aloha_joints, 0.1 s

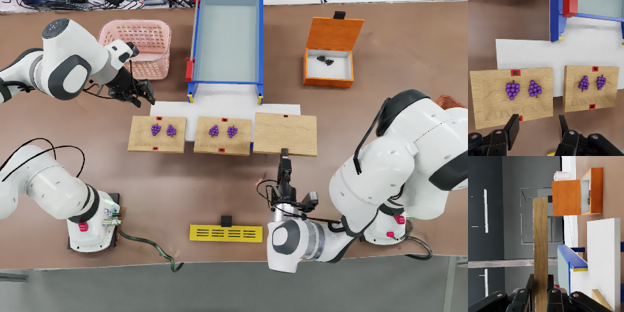R joints 78 12 38 -140 -64 71 -112, 102 -156 272, 100 -9 -2, -2 2 -100, 17. L joints -45 -47 9 -157 -11 122 -28, 264 278 336, -2 -34 -94, -5 -94 34, 51. Camera -304 -4 1267, 38 1 -93, -2 -100 -1
[-0.783, -0.821, 0.148, -2.738, -0.198, 2.127, -0.494, 0.58, 1.354, 0.216, 0.668, -2.441, -1.124, 1.240, -1.954, 0.19]

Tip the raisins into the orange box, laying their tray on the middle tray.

[-0.783, -0.821, 0.148, -2.738, -0.198, 2.127, -0.494, 0.58, 1.362, 0.334, 0.641, -2.339, -1.219, 1.189, -1.984, 0.00]
